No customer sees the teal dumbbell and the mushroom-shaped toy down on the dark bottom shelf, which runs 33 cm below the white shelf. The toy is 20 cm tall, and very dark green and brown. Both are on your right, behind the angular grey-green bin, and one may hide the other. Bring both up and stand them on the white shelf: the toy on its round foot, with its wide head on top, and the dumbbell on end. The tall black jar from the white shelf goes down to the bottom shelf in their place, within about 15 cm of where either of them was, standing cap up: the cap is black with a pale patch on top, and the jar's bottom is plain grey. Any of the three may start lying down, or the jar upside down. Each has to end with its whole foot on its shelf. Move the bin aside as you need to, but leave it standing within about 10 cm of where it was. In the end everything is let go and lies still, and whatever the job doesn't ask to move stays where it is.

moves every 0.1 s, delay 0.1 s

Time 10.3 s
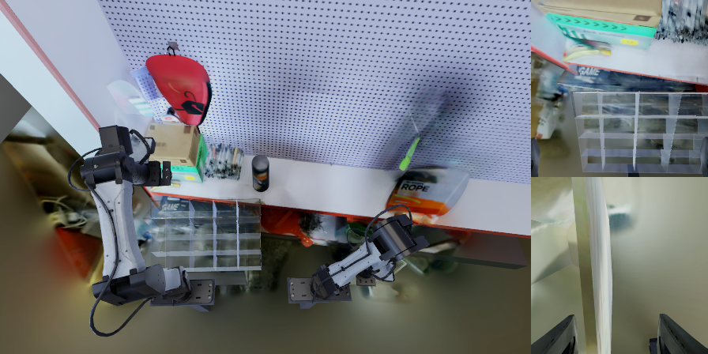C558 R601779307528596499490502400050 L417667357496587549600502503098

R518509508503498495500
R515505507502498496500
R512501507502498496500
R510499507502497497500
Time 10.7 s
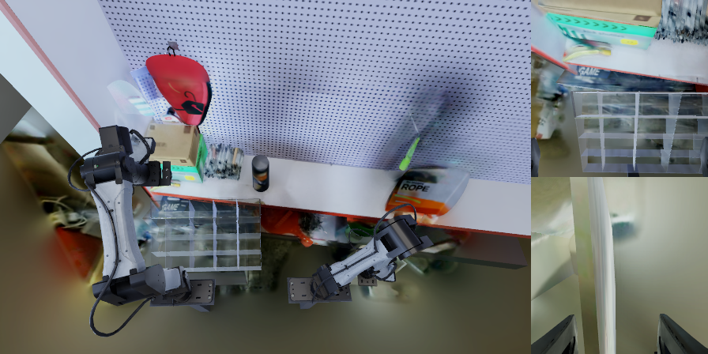C558 R604782307531595500490503401050 L417667357496587549600502503098

R508499506501497498500
R506499505501497498500
R506500505
R504500504501498499460
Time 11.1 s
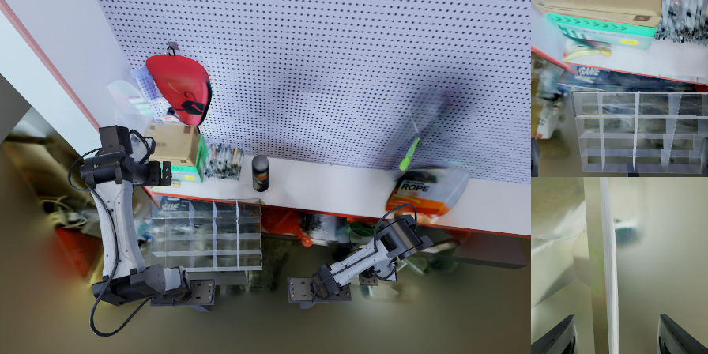C558 R605781308533594501491504400050 L417667357496587549600502503098

R503500503501499500460
R502500503501499500468
R500500502501499500488
hold
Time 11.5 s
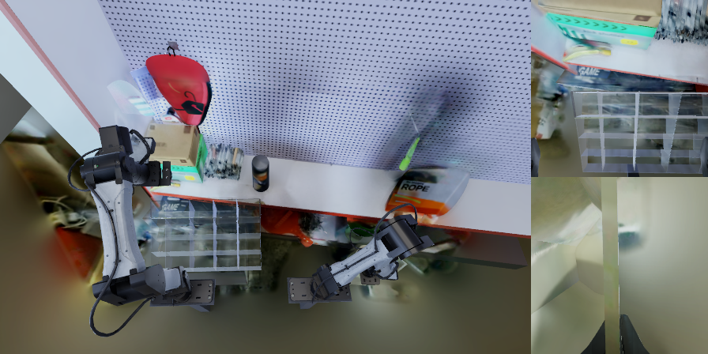C558 R606781309534594501492504400004 L417667357496587549600502503098

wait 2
R498494499
R498488498
R498483493
R499480489
R504483492
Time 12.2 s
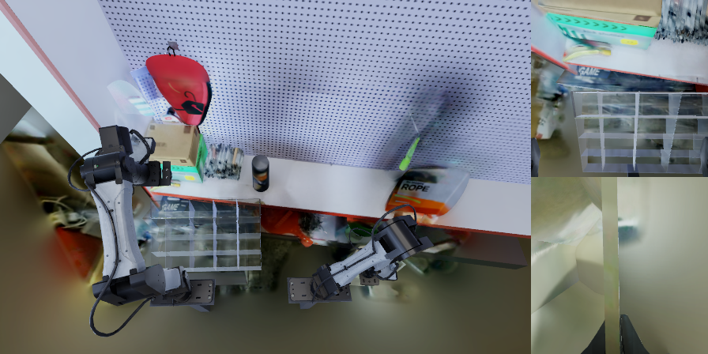C558 R604780307531595502493504400004 L417667357496587549600502503098

R505488497
R504493501
R504494502
R506493502
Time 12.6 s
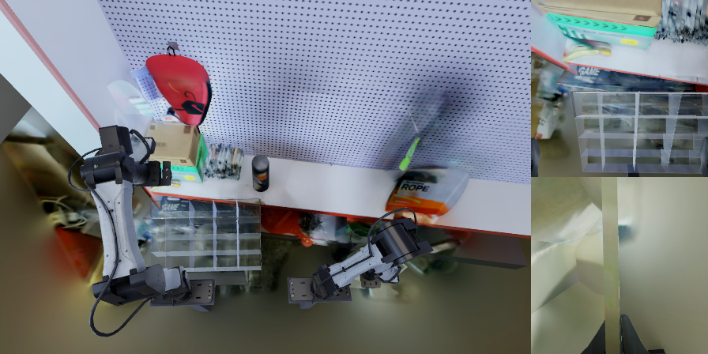C558 R604778305531595501493503400004 L417667357496587549600502503098

R507493503501501497496
R507493503501501497496
R506495502
R504497500
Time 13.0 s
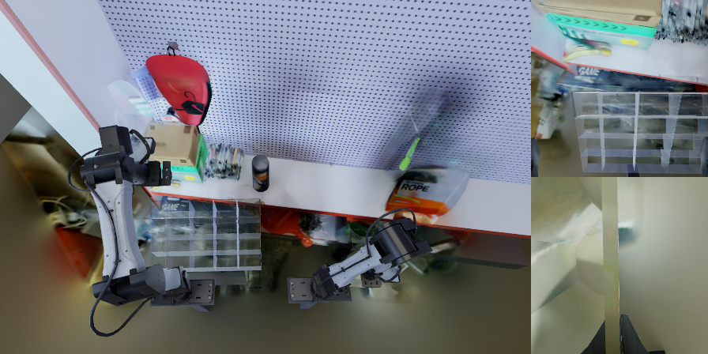C558 R605776305532595502493504400004 L417667357496587549600502503098

R502499500
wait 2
R509495489
R516490479
R523487469
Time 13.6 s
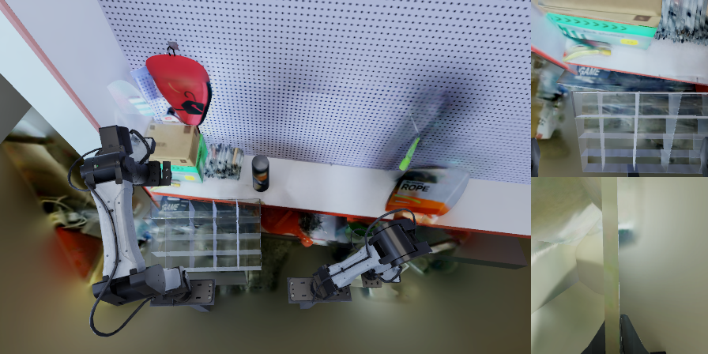C558 R606776304532595502491505400004 L417667357496587549600502503098

R526487466
R524489468500495500496
R519492469500493501496
R517493469501492502496
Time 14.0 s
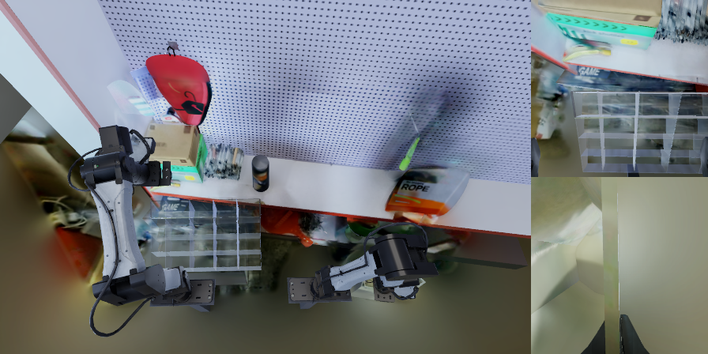C558 R614771291535594498485504401004 L417667357496587549600502503098

R517494468501492502496
R513495480502492501496
R513496480502492501496
R512499478502492501496
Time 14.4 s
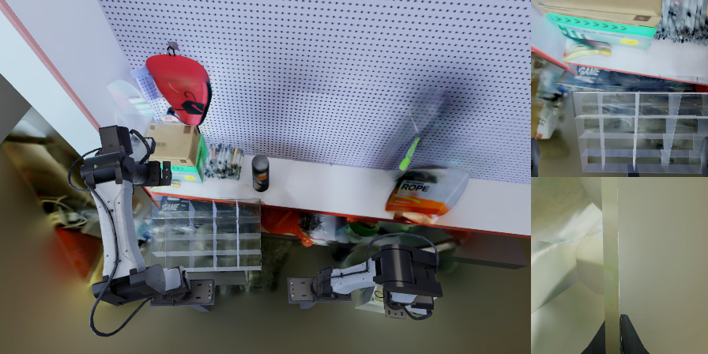C558 R618769278534594497485503401004 L417667357496587549600502503098

R515499471503493502496
R512501477502494501496
R510505478502493502496
R506508478503492503496
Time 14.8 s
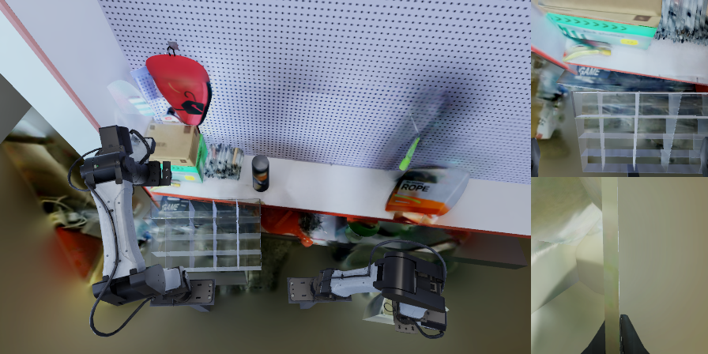C558 R623767267535594497486502401004 L417667357496587549600502503098

R507510472505493503496
R506508478504494502496
R508509478503494501496
R508511480504493501496
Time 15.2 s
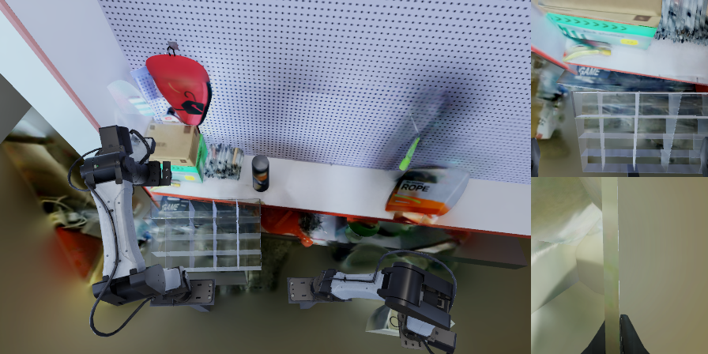C558 R625768257534594497487501401004 L417667357496587549600502503098

R506514483505493502496
R504517483505494502496
R503518488504494501496
R503519494505494501496
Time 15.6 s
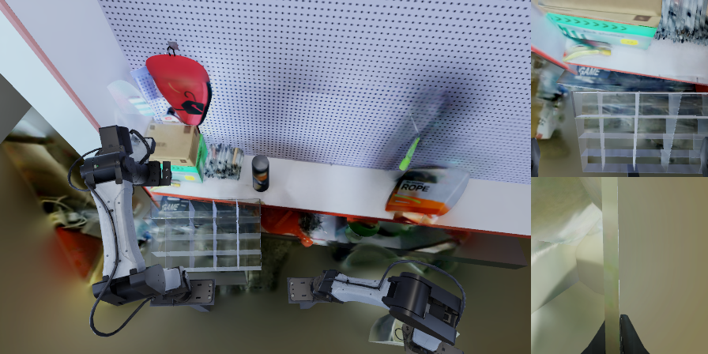C558 R627770248533594497489501401004 L417667357496587549600502503098

R502520500505494501496
R503519504505495500496
R503517506505496499496
R503516507505496498496
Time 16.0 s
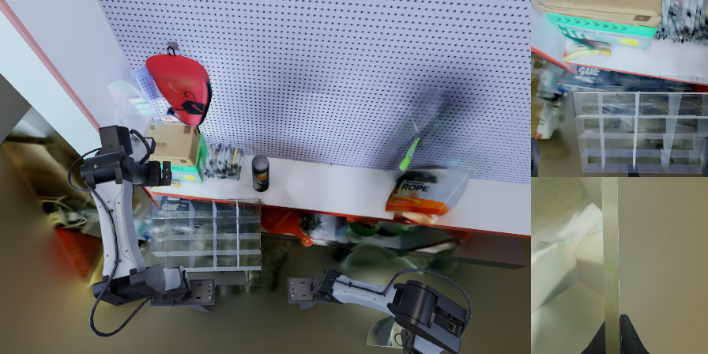C558 R627775246531595499491502400004 L417667357496587549600502503098

R505512506504497498496
R505512505504497498496
R504513505504497498496
R504515505504497499496
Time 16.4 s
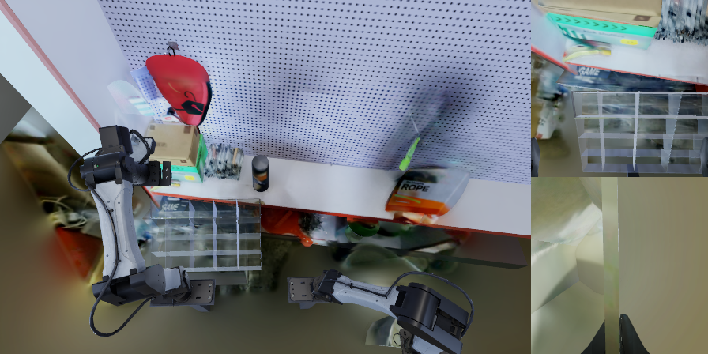C558 R627777246532595499491502400004 L417667357496587549600502503098

R503513506504497499496
R503510506504497499496
R504507505504497498496
R504506505504497498496
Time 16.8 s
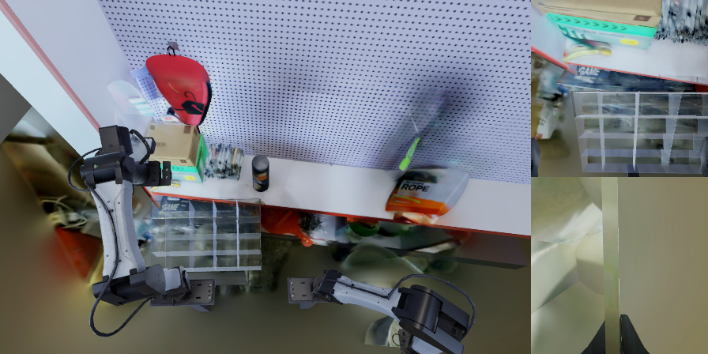C558 R627779246531595499491502400004 L417667357496587549600502503098

R503507506504497498496
R502506506504498499496
R501504504503499499540
R500501502501499500540
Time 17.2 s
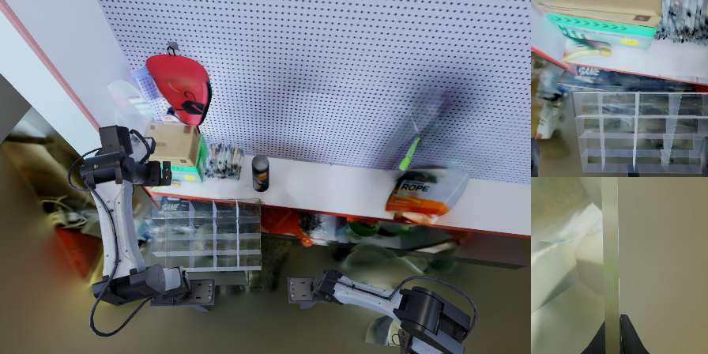C558 R628780247533594503493505400010 L417667357496587549600502503098

R500500500500500500534
R495502500500500502508
R493503501500500503500
R493503501499500503500
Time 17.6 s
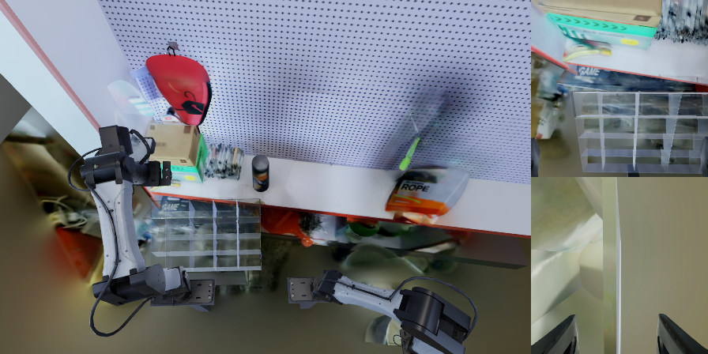C558 R630780247535593504494506400049 L417667357496587549600502503098

R493503501500501503500
R493503501500501503500
R494503501500501503500
R495503501
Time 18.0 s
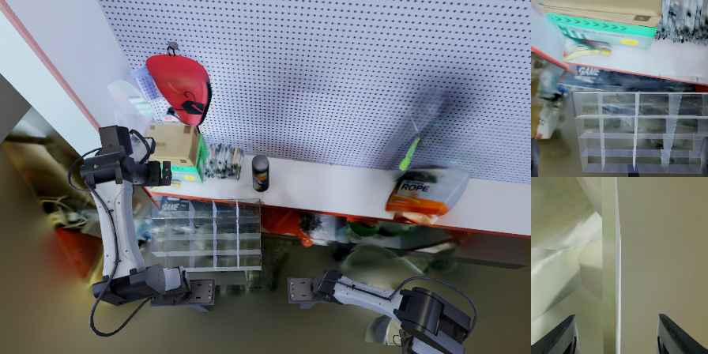C558 R629780247535594504494506400049 L417667357496587549600502503098

R496502501
R497502501
R498501501
R498501501
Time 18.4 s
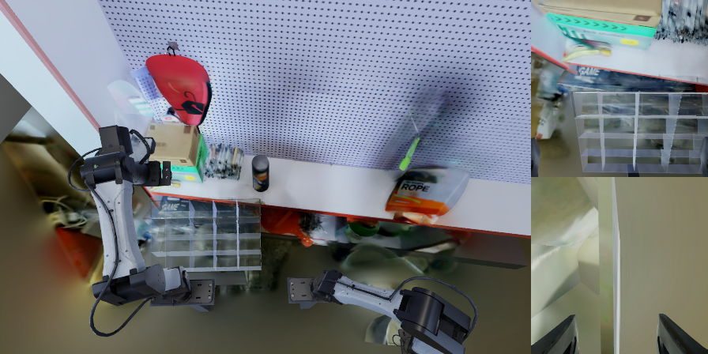C558 R628780247533594503494506400049 L417667357496587549600502503098

hold
hold
hold
hold
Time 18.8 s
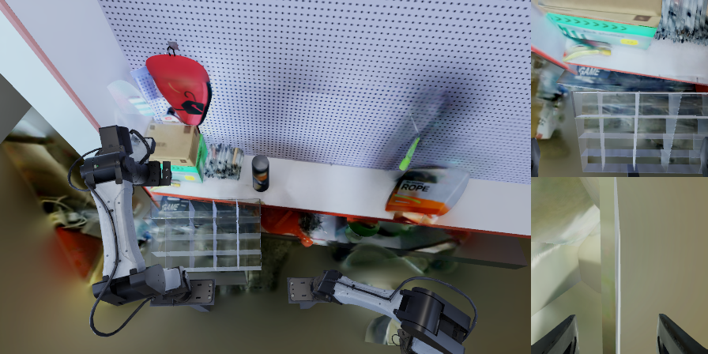C558 R628780247533594504494506400049 L417667357496587549600502503098

hold
R497489500
R493479499
R489467499
R492456495
R493449493498499497500
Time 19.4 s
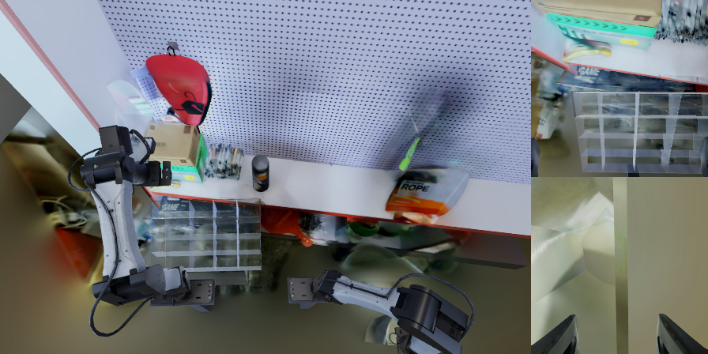C558 R624777249530595505492507401049 L417667357496587549600502503098

R490449495498498498500
R481448511503497499540
R476447525507497499540
R478461540512497500529
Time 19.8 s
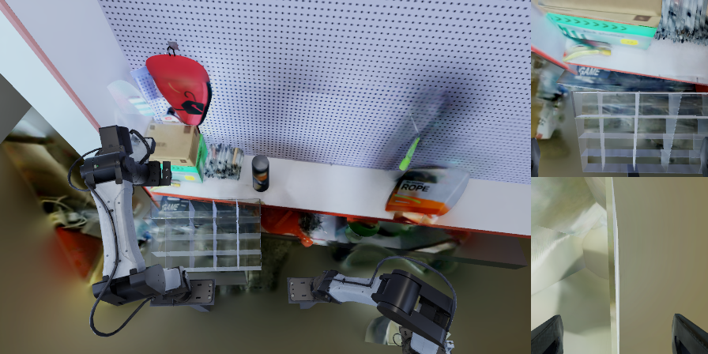C558 R621761248533594503492506401078 L417667357496587549600502503098

R484476547515497500509
R488489552517497501505
R492494542514498500500
R497494540513499498500
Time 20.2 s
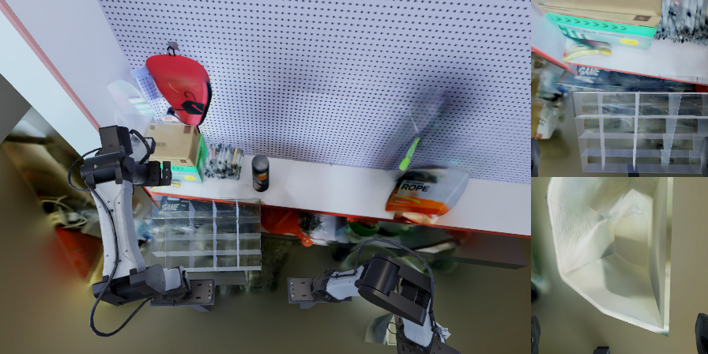C558 R615755260531594514494517402096 L417667357496587549600502503098

R502494539514499497500
R503496546516499497500
R505494535512499496500
R505497536513499496500
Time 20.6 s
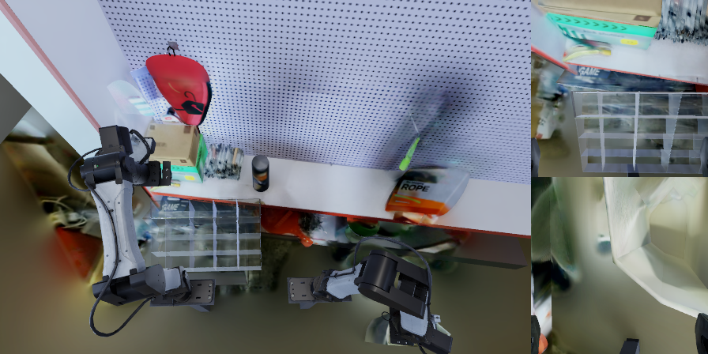C558 R613756272529592527495529405096 L417667357496587549600502503098

R507499538514499496500
R507501545517499496500
R507501535514499497500
R506504535515500497500
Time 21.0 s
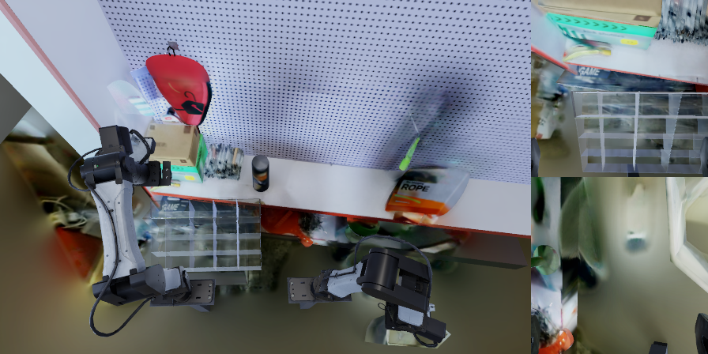C558 R612758283528588538496540409096 L417667357496587549600502503098

R508506537516500497500
R508509545518498498500
R508510547520498498500
R511510547520498497500
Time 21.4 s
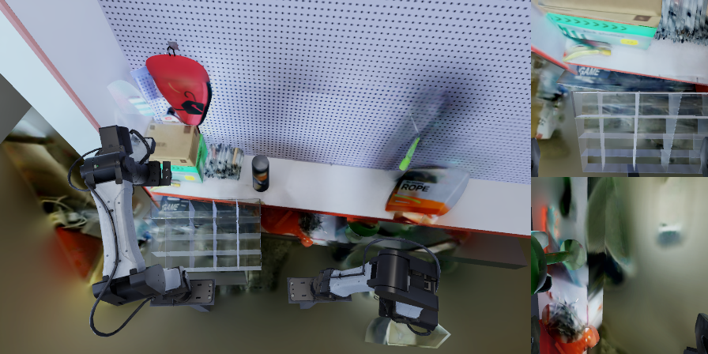C558 R612763295526583550495553415096 L417667357496587549600502503098

R512508544520499497500
R513508544521498497500
R514508544522498497500
R514506541521498496500
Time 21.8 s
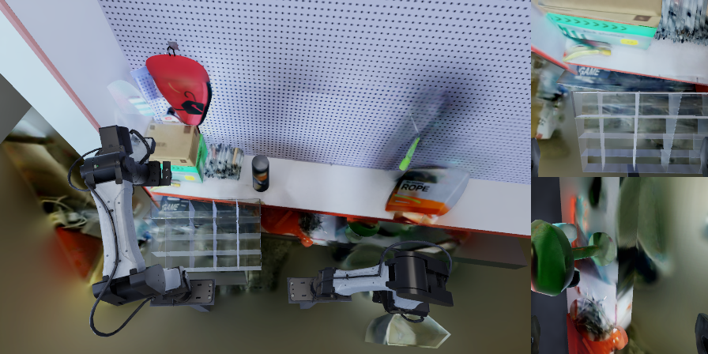C558 R612769308522574564494566425096 L417667357496587549600502503098

R516505542521498496500
R519504543522497494500
R519502538521497494500
R516503539522497495500
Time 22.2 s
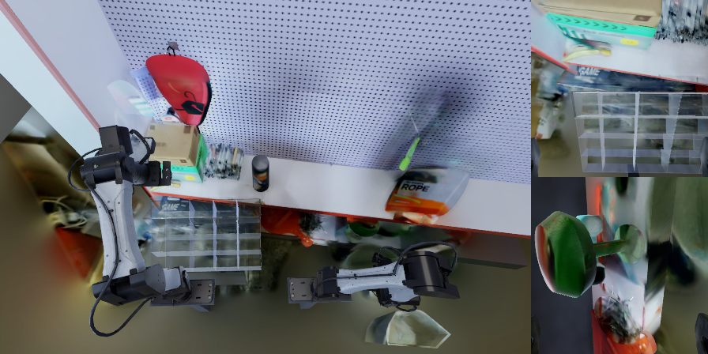C558 R612776320518562576493578438096 L417667357496587549600502503098

R515503541524496496500
R514501535521496496500
R511501536522494496500
R511498533522494496500
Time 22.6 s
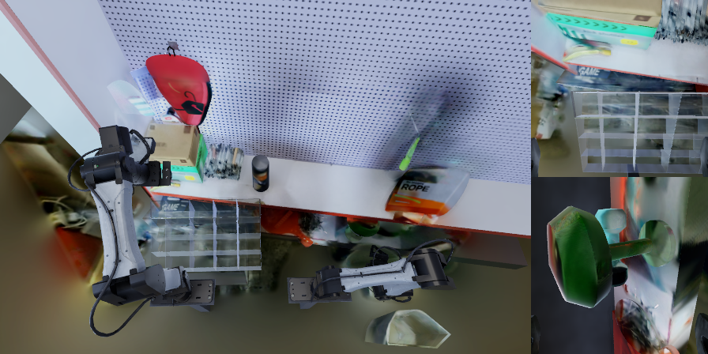C558 R613782330515549586493587452096 L417667357496587549600502503098

R509498530520494496500
R504497527519493497500
R504494523517493496500
R504494520516493496500
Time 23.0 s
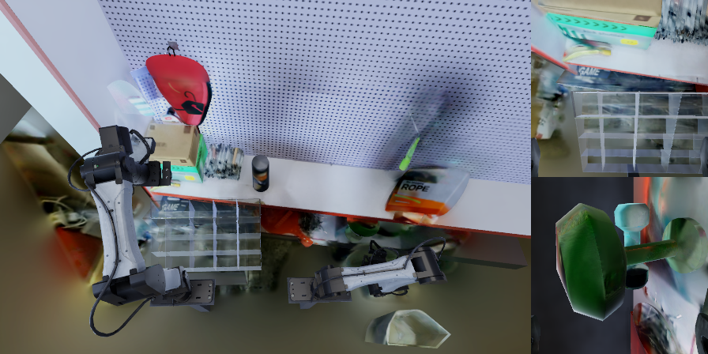C558 R614786338512535593493594466096 L417667357496587549600502503098

R503494517514493496500
R501493514512494496500
R500493512511494496500
R499494511510494497500
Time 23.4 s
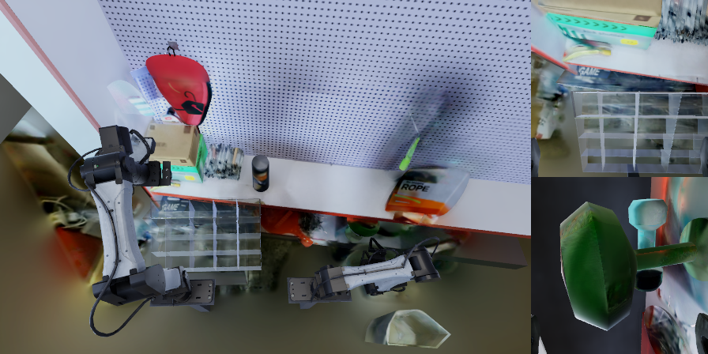C558 R615788342509525597494597476096 L417667357496587549600502503098

R499495511509493497500
R498495511509493497500
R498494509508494496500
R497494506506495496500
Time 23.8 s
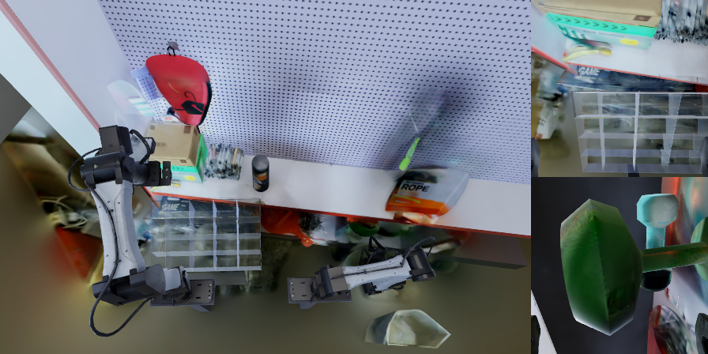C558 R615789345505519598494598482096 L417667357496587549600502503098

R498493504505496496500
R499492504504496495500
R500493503503496495500
R498494503503497495500
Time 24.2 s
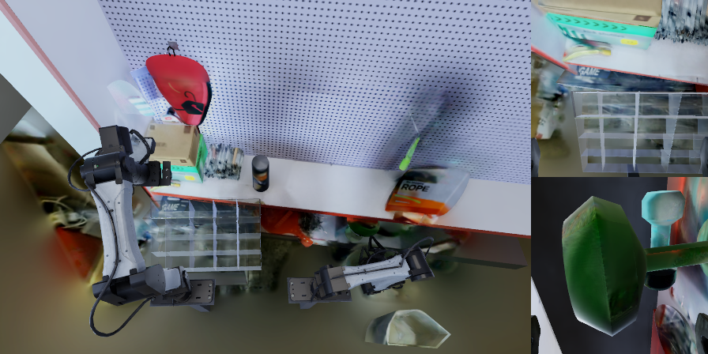C558 R615788346504516599494599484096 L417667357496587549600502503098

R499496502502497496500
R500497502502498496500
hold
hold
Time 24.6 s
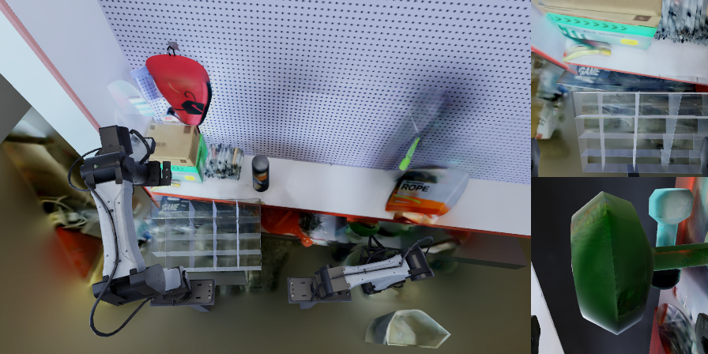C558 R615787346502514599497599486096 L417667357496587549600502503098

hold
hold
hold
R500500510499498501500
R500500521499495501500
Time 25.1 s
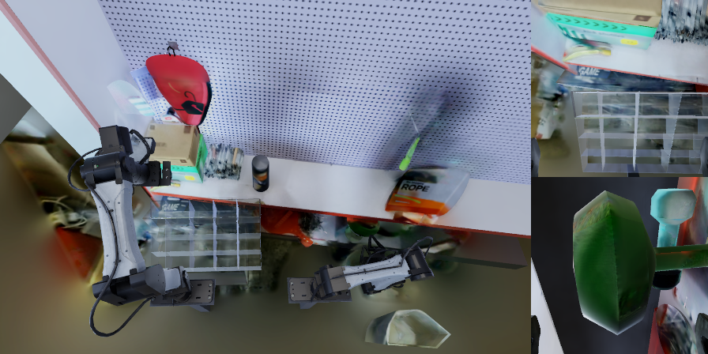C558 R614787346502513599499599487097 L417667357496587549600502503098

R501500529499493501500
R504501532499494501500
R506503526498496502500
R507504521498498503500
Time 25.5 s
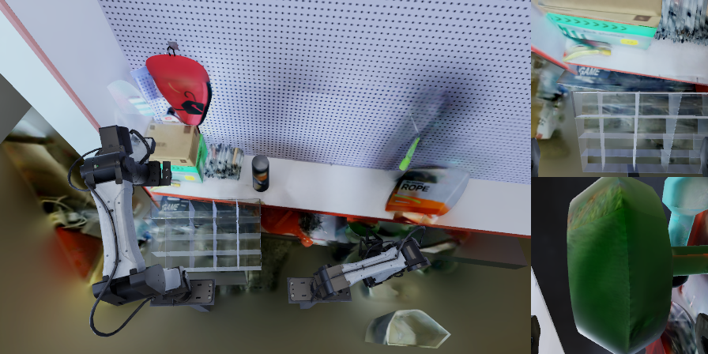C558 R613786356491512599503599488097 L417667357496587549600502503098

R506506517497500504500
R506506516497500504500
R504506510497501504500
R504506505497502504500
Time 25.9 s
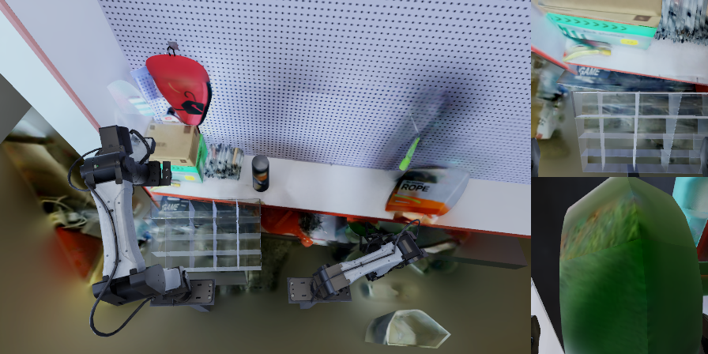C558 R614786362486512598504599488097 L417667357496587549600502503098

R504506500497503504500
R505506499497504504500
R505505499498504503500
R505505499498504503500
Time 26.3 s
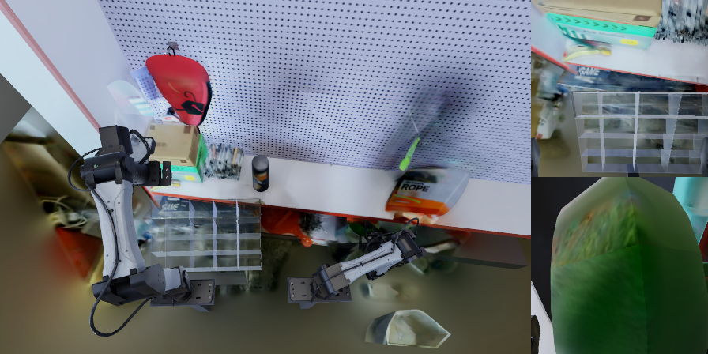C558 R613787363486512598502599488097 L417667357496587549600502503098

R505503500498503502460
R505500500499502500460
R505499500500501499460
R504499500500501499460
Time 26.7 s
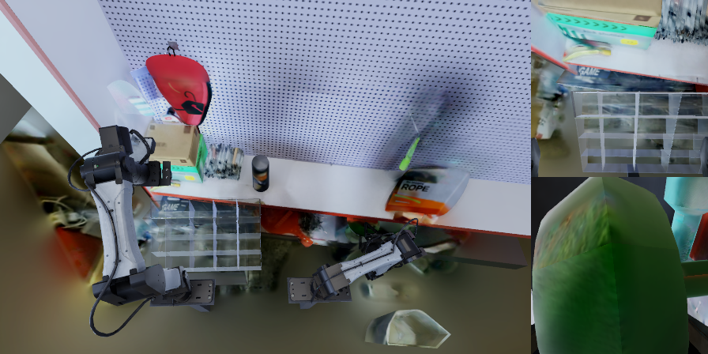C558 R613788363487513598499599486077 L417667357496587549600502503098

R504499501500501499460
R503499501500501499460
R502495499
R502490497
R500486491
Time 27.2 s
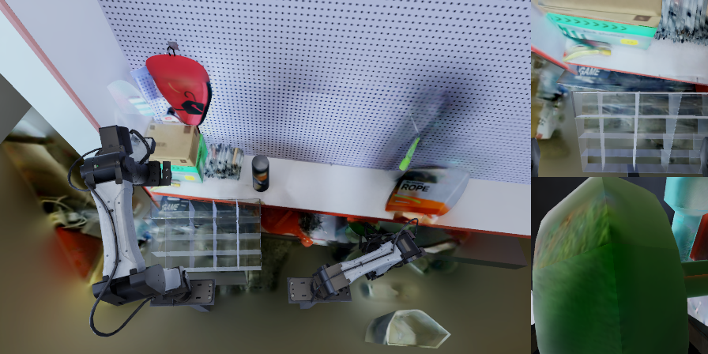C558 R614788363487513598499599486077 L417667357496587549600502503098

R500483485
R502484488
R503485494502498497490
R502486500503496496490
